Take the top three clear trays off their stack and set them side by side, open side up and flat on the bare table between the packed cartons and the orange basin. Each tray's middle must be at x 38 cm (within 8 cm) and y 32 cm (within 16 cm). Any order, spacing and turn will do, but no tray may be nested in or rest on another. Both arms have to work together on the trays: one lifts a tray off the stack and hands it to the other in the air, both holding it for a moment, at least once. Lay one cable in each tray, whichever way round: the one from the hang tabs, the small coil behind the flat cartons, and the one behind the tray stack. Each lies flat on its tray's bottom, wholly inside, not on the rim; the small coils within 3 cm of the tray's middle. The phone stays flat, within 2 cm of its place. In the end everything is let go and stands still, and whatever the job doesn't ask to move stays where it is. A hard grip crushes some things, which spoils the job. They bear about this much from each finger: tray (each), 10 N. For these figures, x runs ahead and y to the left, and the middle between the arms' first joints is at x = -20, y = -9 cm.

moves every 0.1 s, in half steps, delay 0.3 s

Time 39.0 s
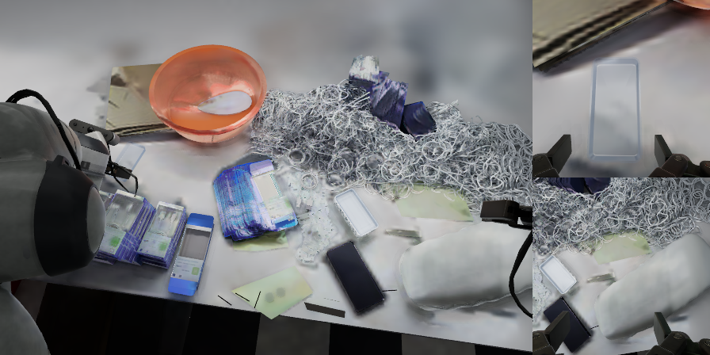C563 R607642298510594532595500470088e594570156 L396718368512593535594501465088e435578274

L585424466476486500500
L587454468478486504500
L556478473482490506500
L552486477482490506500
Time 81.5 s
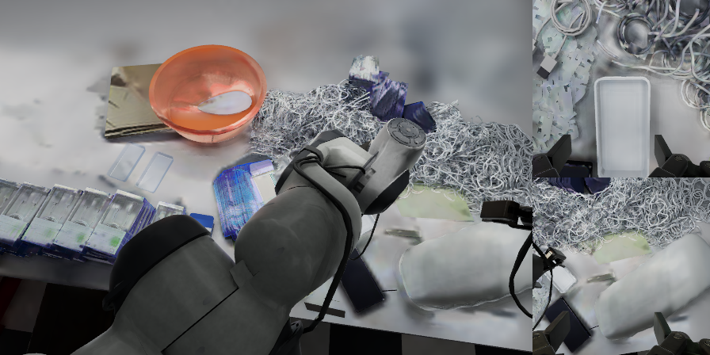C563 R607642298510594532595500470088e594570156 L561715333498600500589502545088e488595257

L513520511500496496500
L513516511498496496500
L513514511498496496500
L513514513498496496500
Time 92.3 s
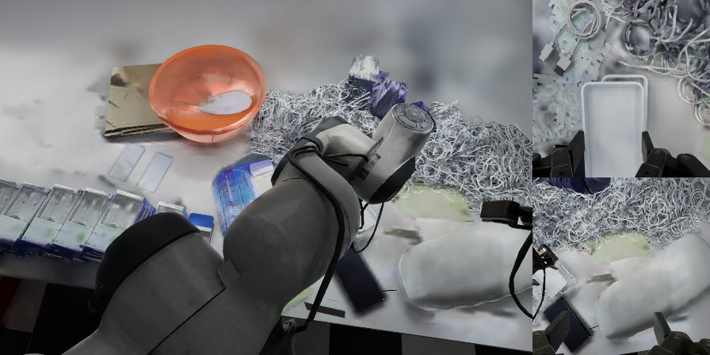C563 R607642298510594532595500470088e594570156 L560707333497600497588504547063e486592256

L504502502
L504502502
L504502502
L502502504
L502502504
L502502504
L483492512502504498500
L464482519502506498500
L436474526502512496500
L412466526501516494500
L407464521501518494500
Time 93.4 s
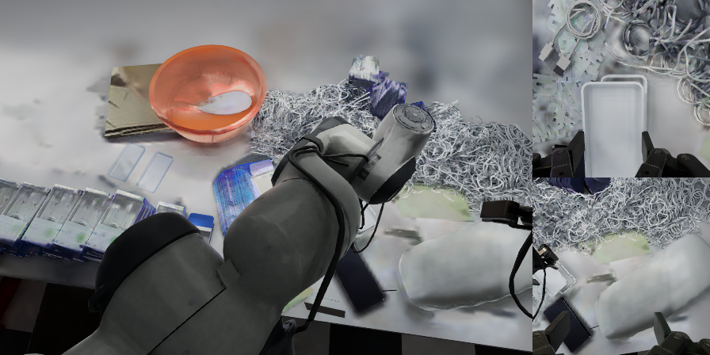C563 R607642298510594532595500470088e594570156 L560707333497600498588504547063e485592256

L399464513500520496500
L396468508500524496500
L394474506500526498500
L416480502500522498500
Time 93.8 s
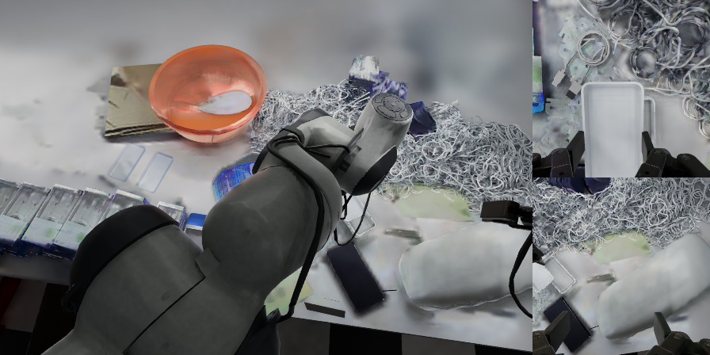C563 R607642298510594532595500470088e594570156 L552704339498600500591502542063e481588257

L414486502498522498500
L410488504498522498500
L398490507498524498500
L416490506500520498500
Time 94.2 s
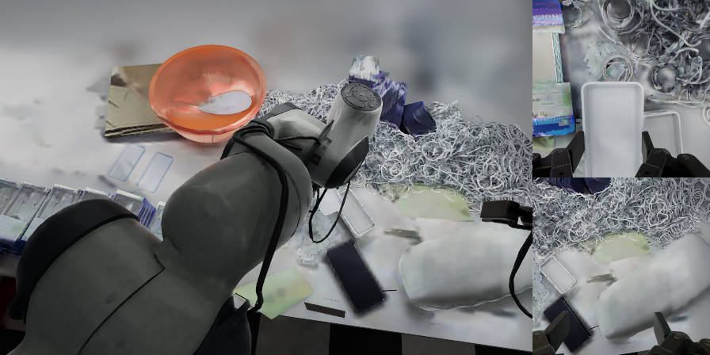C563 R607642298510594532595500470088e594570156 L539701341499600500594501534063e474581257

L412490506500520498500
L410490504500524498500
L400490505500526498500
L416490504500522498500
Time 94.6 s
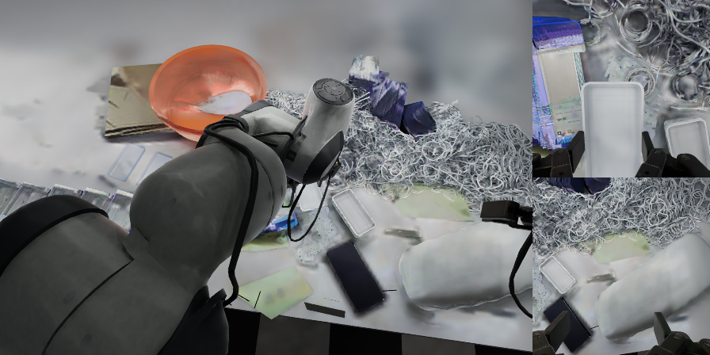C563 R607642298510594532595500470088e594570156 L527701344498600500597502525063e469578257

L412490504500522498500
L408490504500524498500
L398490507500526498500
L416492504500520496500
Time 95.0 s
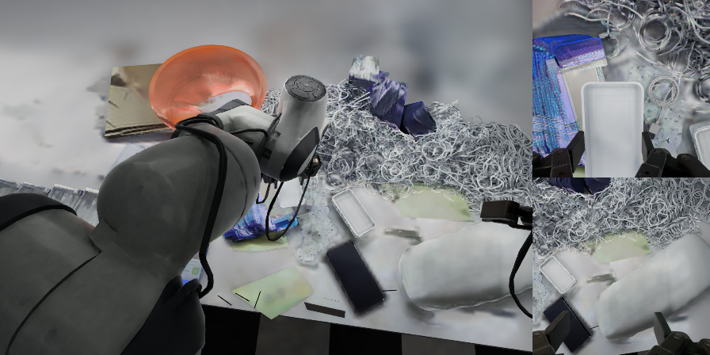C563 R607642298510594532595500470088e594570156 L516701346498600500599502515063e465575257

L412490506500520496500
L410490504500522498500
L400490507500526498500
L418490504500520498500
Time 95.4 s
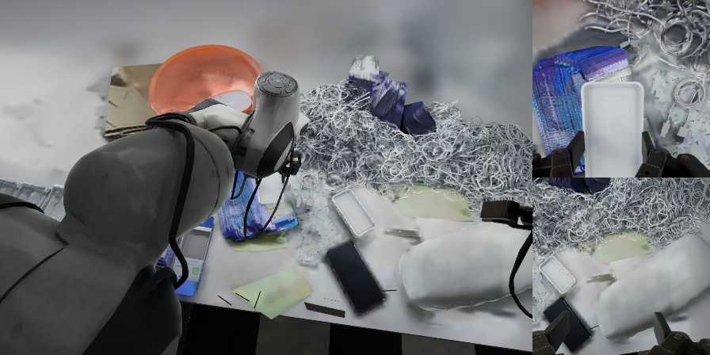C563 R607642298510594532595500470088e594570156 L504701348498600500600502506063e460572257

L414490504500520498500
L412492504500522498500
L402492507500524498500
L418492505500520498500
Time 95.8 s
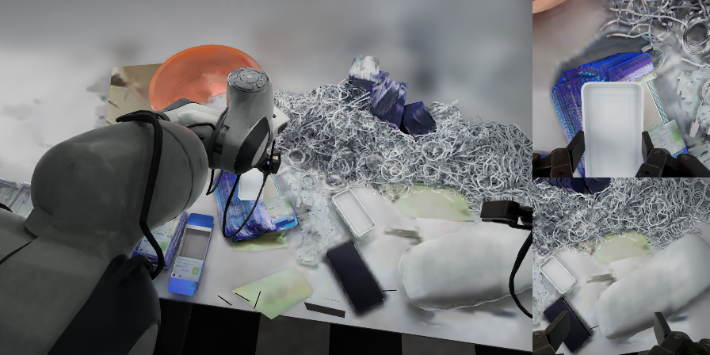C563 R607642298510594532595500470088e594570156 L493701351498600500600502496063e456571257

L414494504500520498500
L412498504500522498500
L402500505500524498500
L418500502500520498500
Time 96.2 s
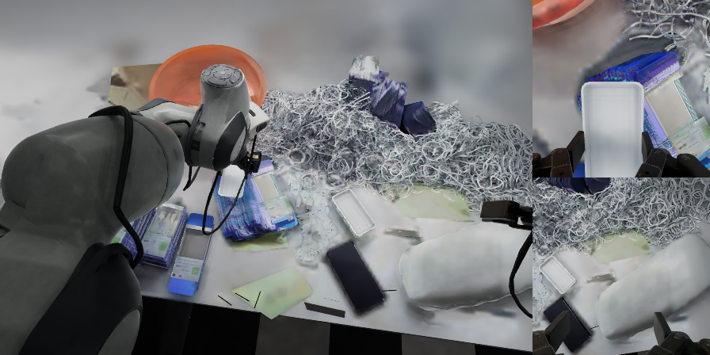C563 R607642298510594532595500470088e594570156 L481701353498600499599502487063e452570257

L416504502502518498500
L414508502502518496500
L406512503502520496500
L422508499500514496500
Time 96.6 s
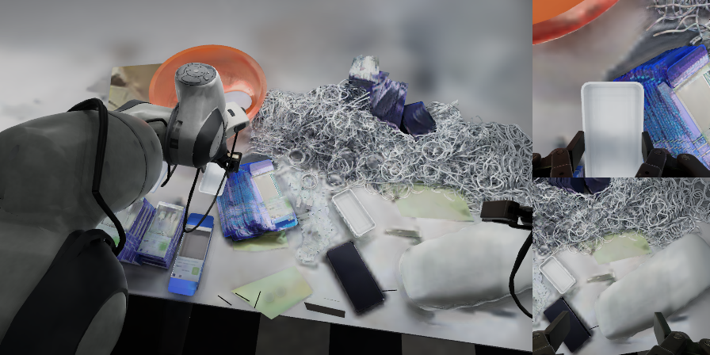C563 R607642298510594532595500470088e594570156 L470703355498600499598502478063e448569258

L424520499500514496500
L428532501500514496500
L426546501500514496500
L440542501500510496500
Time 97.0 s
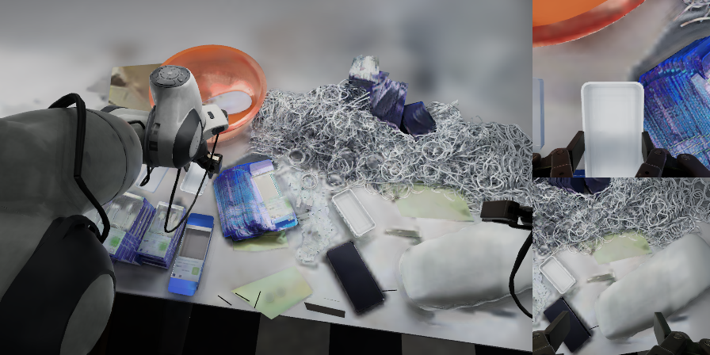C563 R607642298510594532595500470088e594570156 L458705356498600500596502471063e445569260

L456552502500506496500
L472554503500504496500
L482554504501502494500
L486552503499502494500
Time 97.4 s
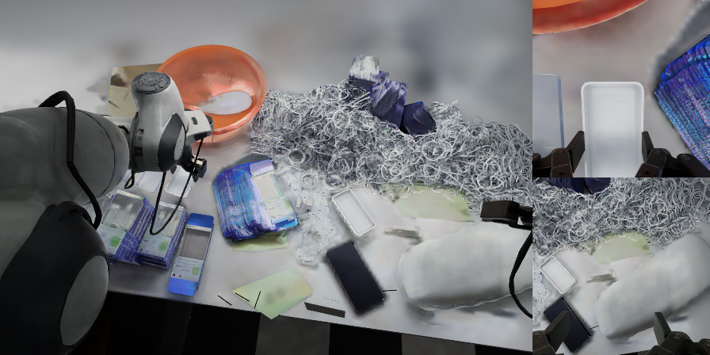C563 R607642298510594532595500470088e594570156 L448710356497600500594503465063e443570262

L488540503499500492500
L492534503499500492500
L494526505501500492500
L499524506501500492500
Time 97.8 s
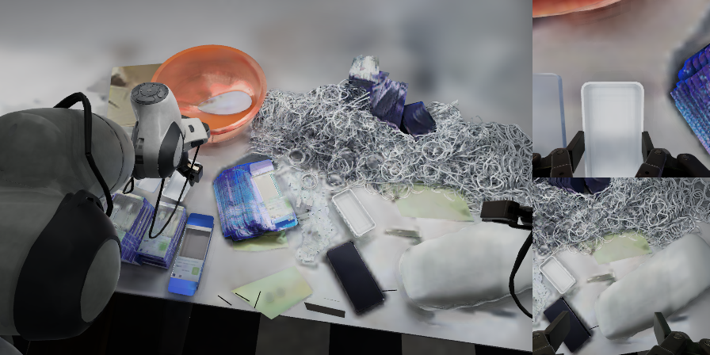C563 R607642298510594532595500470088e594570156 L445717357496600500593504464063e444573266

L499524506501500492500
L499524506499500492500
L497526506499500494500
L497520506499500494500
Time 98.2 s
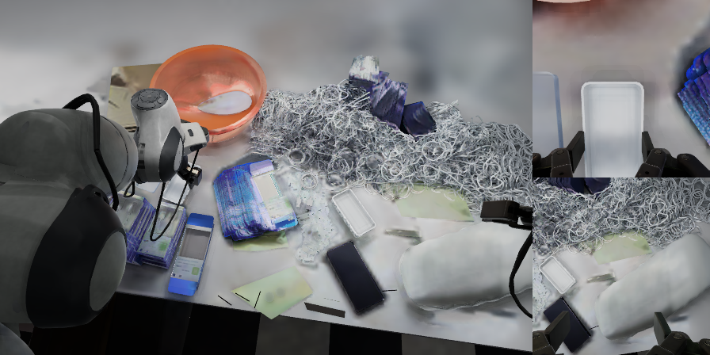C563 R607642298510594532595500470088e594570156 L444720356496600500593503464063e444575268

L499514508501500494500
L499508510501500494500
L499506510501500492500
L499504508501500492500
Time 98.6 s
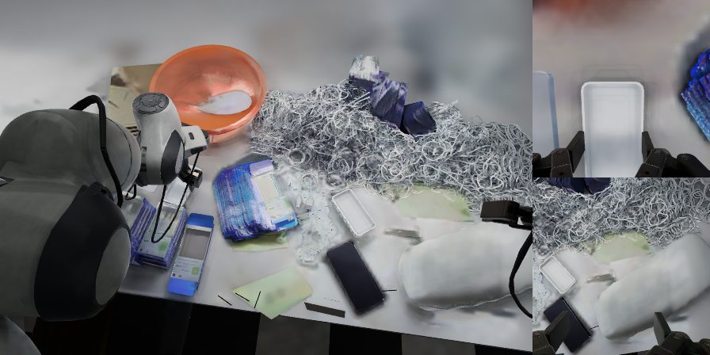C563 R607642298510594532595500470088e594570156 L444723356496600499593503464063e444576269

L499504508499500492500
L497504506
L498504504
L500504502
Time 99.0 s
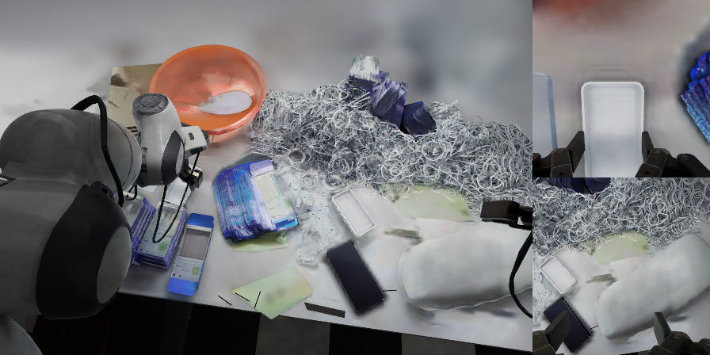C563 R607642298510594532595500470088e594570156 L444723356498600500593502464063e444576270

L504502500
L504500498
hold
hold
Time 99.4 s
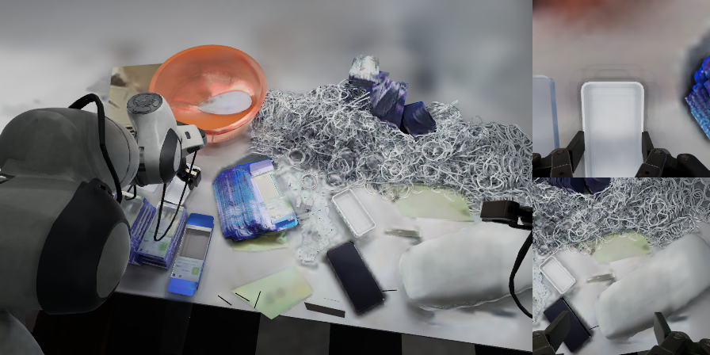C563 R607642298510594532595500470088e594570156 L443724357500600500593500464063e444577271

hold
hold
hold
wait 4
L498498498500500500525
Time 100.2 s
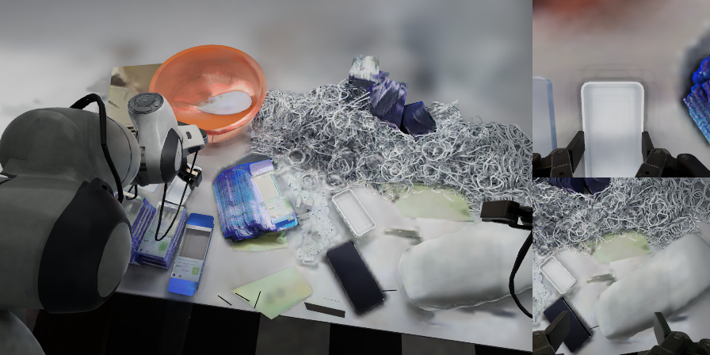C563 R607642298510594532595500470088e594570156 L444724357500600500593500463063e444577271

L498498498500500500525
L498498498500500500525
L498498500502500502513
hold
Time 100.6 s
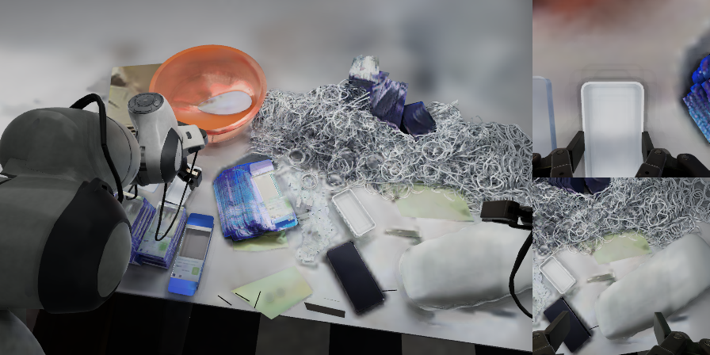C563 R607642298510594532595500470088e594570156 L444724357500600499593500463063e444577271

hold
hold
hold
hold
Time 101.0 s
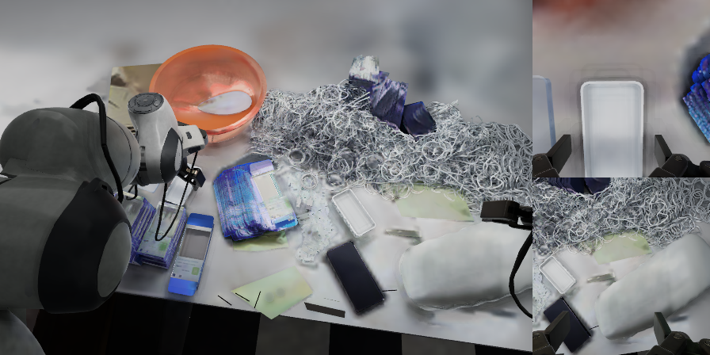C563 R607642298510594532595500470088e594570156 L444724357500600499593500463088e444577271

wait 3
L501478494
L499456492
L507424489500498500500
L515400485
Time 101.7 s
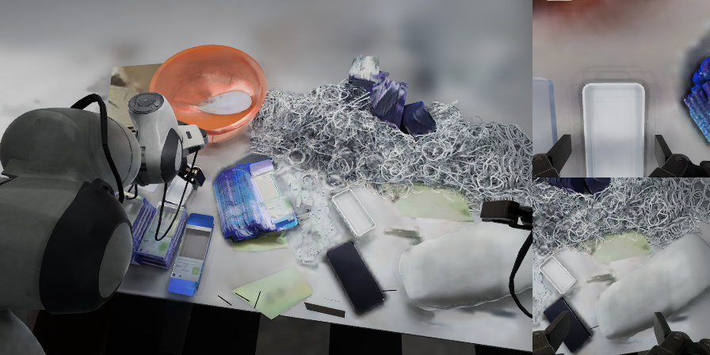C563 R607642298510594532595500470088e594570156 L444724358499600500593501463088e444577270

L548396480496496500500
L578402477496496502500
L596432479496496502500
L599462483496496504500
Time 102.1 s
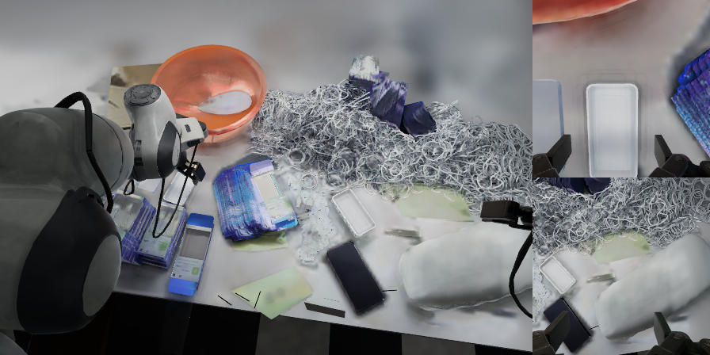C563 R607642298510594532595500470088e594570156 L446715358500600502593500463088e444573266

L591484488496498504500
L588496492494498505500
L588496498494498505500
L587496504496498504500
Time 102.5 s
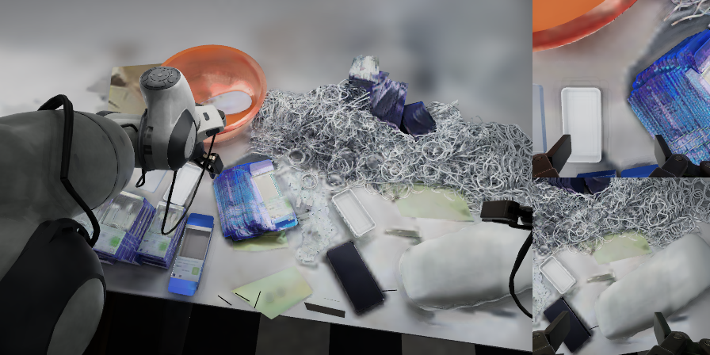C563 R607642298510594532595500470088e594570156 L460703356501600502594499465088e445568258

L589496510497498506500
L591500512497496506500
L592504514497496506500
L594506516497498506500
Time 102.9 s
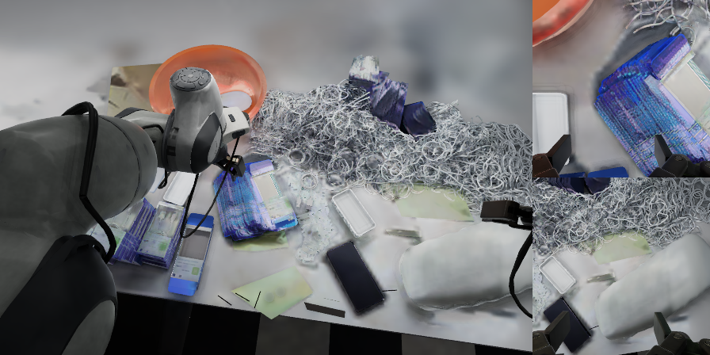C563 R607642298510594532595500470088e594570156 L474702353502600501594498465088e448568257

L594508516497498506500
L594508516497498506500
L596508515497496506500
L596506515497496506500
